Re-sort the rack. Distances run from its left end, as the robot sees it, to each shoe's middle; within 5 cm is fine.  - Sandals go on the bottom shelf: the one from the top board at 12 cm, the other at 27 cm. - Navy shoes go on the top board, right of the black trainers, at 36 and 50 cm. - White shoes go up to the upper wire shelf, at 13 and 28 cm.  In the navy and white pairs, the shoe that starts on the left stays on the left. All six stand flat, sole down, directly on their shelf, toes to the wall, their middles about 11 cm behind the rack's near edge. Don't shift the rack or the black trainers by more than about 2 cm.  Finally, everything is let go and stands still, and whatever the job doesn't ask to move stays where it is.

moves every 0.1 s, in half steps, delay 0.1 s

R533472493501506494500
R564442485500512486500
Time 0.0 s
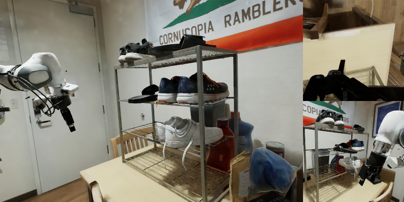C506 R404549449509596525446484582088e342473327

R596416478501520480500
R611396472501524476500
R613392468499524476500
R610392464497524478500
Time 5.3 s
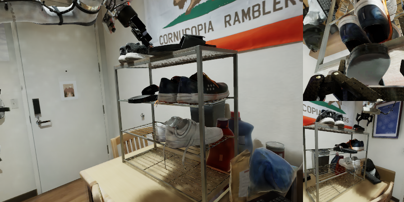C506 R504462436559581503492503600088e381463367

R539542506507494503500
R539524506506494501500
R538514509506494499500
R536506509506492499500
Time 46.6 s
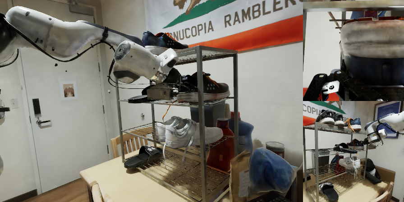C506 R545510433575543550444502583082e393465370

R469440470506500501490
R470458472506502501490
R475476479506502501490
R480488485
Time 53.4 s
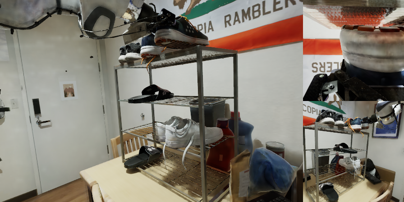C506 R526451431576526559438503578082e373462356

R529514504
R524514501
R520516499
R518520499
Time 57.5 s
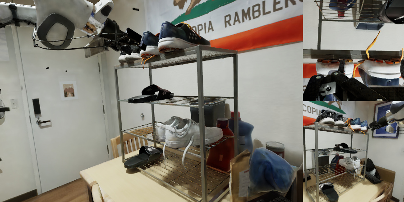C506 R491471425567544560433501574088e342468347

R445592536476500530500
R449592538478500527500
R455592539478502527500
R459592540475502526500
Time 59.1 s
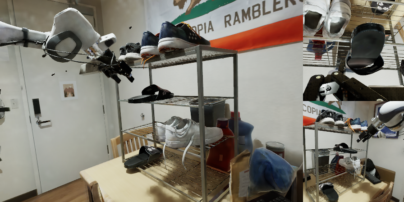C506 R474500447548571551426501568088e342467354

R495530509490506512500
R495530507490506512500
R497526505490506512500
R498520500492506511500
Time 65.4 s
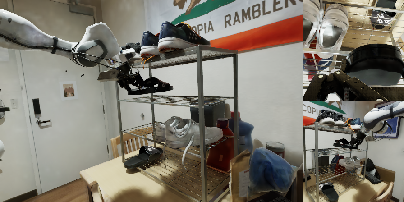C506 R485515460538582542427500568084e363462364

R493492495
R493492495
R493492495
R493492495
R493492495
R493494497
R494498499
hold
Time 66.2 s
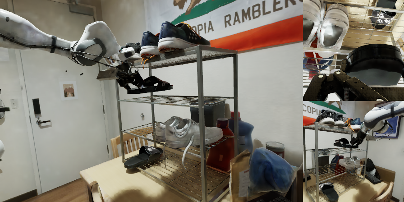C506 R484513459539582541427500568084e362462364

R498504500
R500506500
R500506500
R500506500
R480506477502500498490
R463504455
R446500435503502495490
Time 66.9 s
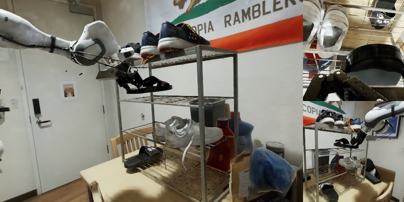C506 R483514458538583541427500568084e360463363

R432496423505502495490
R424494418507500495490
R419496417505500493490
R419498417505498493490
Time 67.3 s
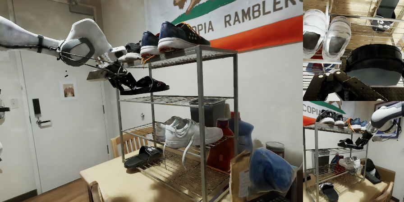C506 R477513450540582541429500570084e351464359

R422500418505498493490
R424502418505498495490
R426502420505498495490
R426502420505498495490
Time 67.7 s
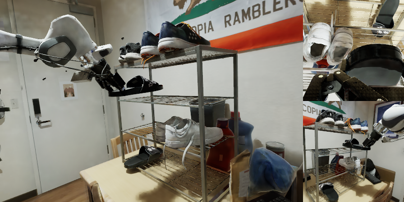C506 R466513436542581542430500571084e335471351

R426502422505498493490
R426510424505498495490e409578444
R429518425503496495490e414582448
R435532427500496498490
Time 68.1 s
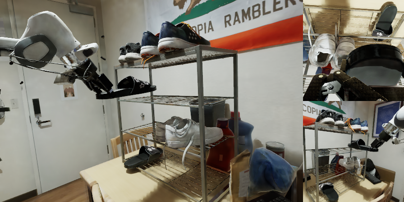C506 R456514425543580542431499572084e323480344

R443546427496496501490
R454562434490496503490
R465572440488496504490
R479582453485494506490
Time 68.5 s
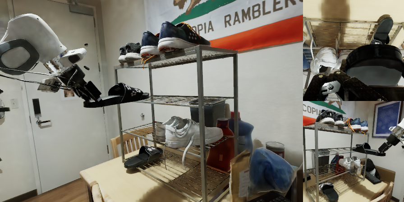C506 R448521415540582542430497572084e315489339

R488588461483494509490
R500592470481494511490
R507592477482494513490
R514594484482494513490
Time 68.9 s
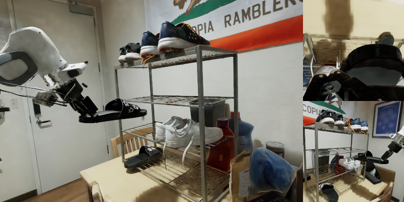C506 R444535410534587536430498571084e313490338

R521594491480494513490
R528594500481494511490
R538594509481496509490
R545594518483496507490
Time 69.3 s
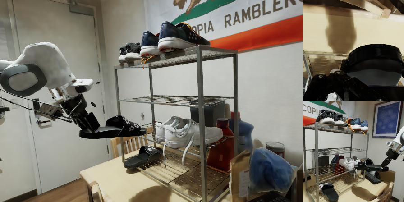C506 R444549408525592530429497570084e318485340

R548594523485496506490
R551592531487496506490
R552590539489496506490
R555584549490496503490
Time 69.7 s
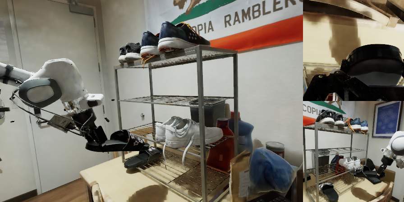C506 R446561410520595523428498569084e327476344

R557578558492498503490
R562572568
R565570573
R568568577
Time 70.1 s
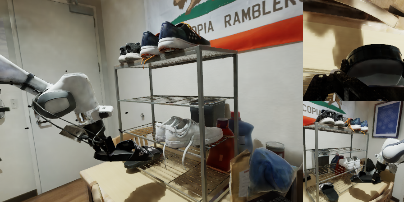C506 R452575416518597518427500568084e344467353

R568568579
R570566581506502499490
R572564581508502497490
R576562582509502495490
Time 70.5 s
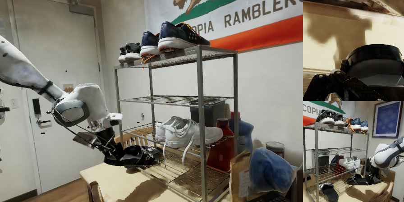C506 R458585425517597519426500568084e361463361

R576560582509502493490
R579556584511502490490
R579552586514500488490
R579550588516500488490
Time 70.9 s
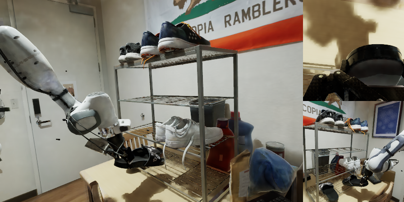C506 R467593434521595522426501568084e378463367

R579548588518500487490
R580546590518502487490
R582546589520502487490
R581546587520502487490
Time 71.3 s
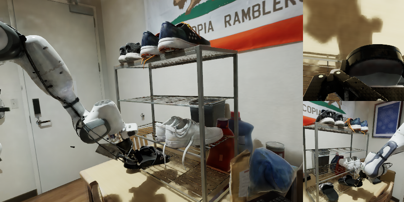C506 R475599445526592528426501567084e394466373

R581546587520500485490
R579546588520500485490
R580546590520500485490
R575550584518500485490
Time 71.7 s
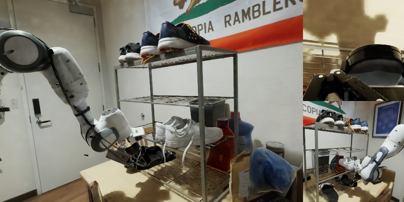C506 R485605455532588535425500567084e408473379

R569552575516500486490
R557544558512500488490
R544546542511500490490
R535542529507500491490
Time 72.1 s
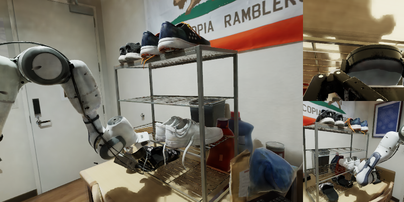C506 R492612464535584540426499567084e418481385

R529538520507500491490
R523526517505498491490
R518520514505498493490
R518518510503498493490
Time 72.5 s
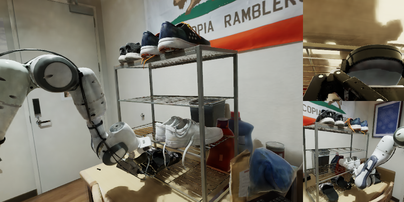C506 R493618466536583542426498567084e422486388

R515516508503498493490
R515516506503498493490
R515518506503498493490
R515518506503498493490
